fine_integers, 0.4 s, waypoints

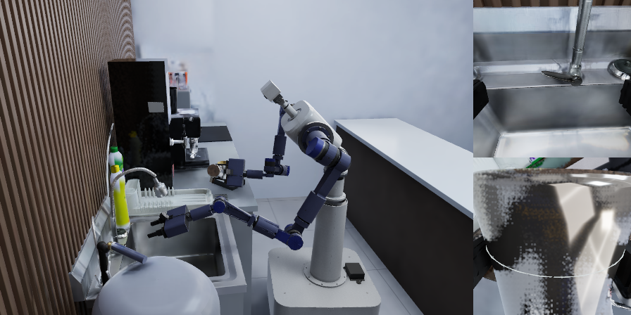R 606 -6 142, 98 -20 -1, -9 -47 88, 67. L 837 530 113, 95 8 -31, 9 -100 1, 82. Base. Camera 504 1776 873, 0 -94 -34, -100 0 0
60631,-589,14213,16122,7495,14182,6748,83746,53039,11290,-25021,-1198,-18156,8178,0,0,0

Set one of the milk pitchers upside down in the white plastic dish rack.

63640,2402,14213,18201,5005,17750,2666,83838,52954,11297,-25016,-1178,-18135,8200,0,-1,-3
